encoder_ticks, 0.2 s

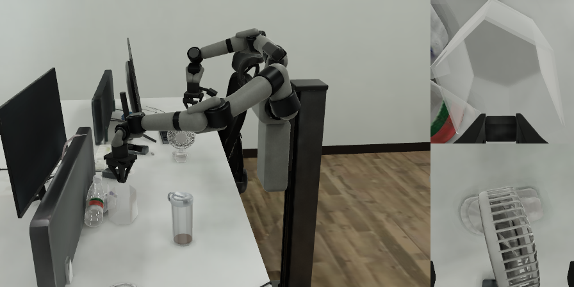R joints -105 82 -103 -86 -43 -70 -33, 306 -413 240, 1 -1 -100, 33 94 0, 80. L joints -67 26 -59 -66 -18 -5 -81, 606 124 151, 1 0 -100, -84 55 0, 18. Torso joints 600. Base. Camera 466 1735 864, -11 -93 -34, -99 12 0
852,2981,880,1065,1563,1250,1677,80,1290,2340,1377,1299,1840,1995,1132,18,600,0,0,2048

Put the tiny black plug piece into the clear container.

852,2981,880,1065,1563,1250,1677,81,1297,2340,1378,1308,1833,1992,1136,13,600,0,0,2048
